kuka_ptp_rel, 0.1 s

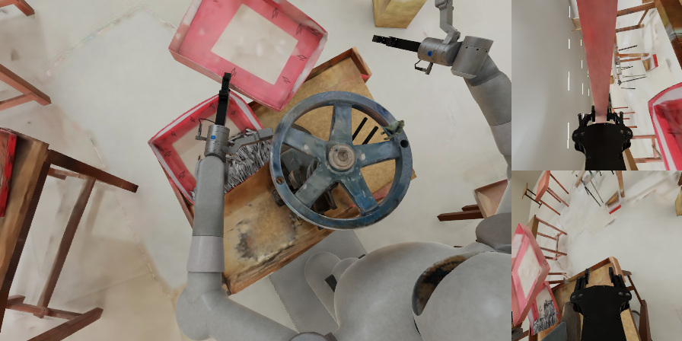R joints 24 58 -10 -89 115 43 -38, 580 -400 182, 77 16 -62, -24 -83 -51, 47. L joints -50 32 60 -71 38 -6 9, 669 69 218, 80 -59 5, 9 3 -100, 23. Camera 273 201 1014, 17 -10 -98, -48 -88 0

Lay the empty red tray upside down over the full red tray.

R: PTP_REL {A1 -0.41, A2 1.08, A3 -0.03, A4 0.40, A5 -2.02, A6 1.00, A7 3.43}
R: GRIP(50.0)
L: PTP_REL {A1 2.26, A2 3.86, A3 -2.04, A4 -2.22, A5 -4.42, A6 -2.94, A7 0.65}
L: GRIP(0.0)
